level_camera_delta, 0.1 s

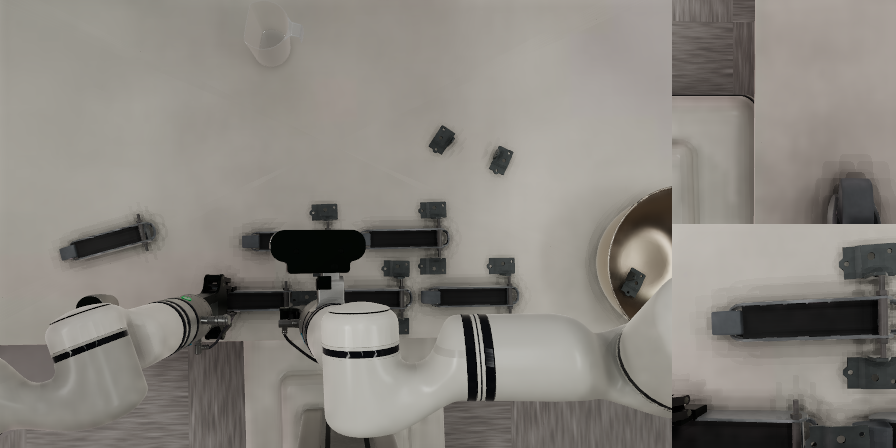R -35 661 -105, -17 98 -6, 98 17 2, 12. L -159 700 -96, 11 99 0, -2 0 100, 30. Camera 720, 0 100 3, 100 0 0

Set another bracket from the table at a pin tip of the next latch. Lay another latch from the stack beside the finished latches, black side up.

R495497505500500500495 L501500500500500500470
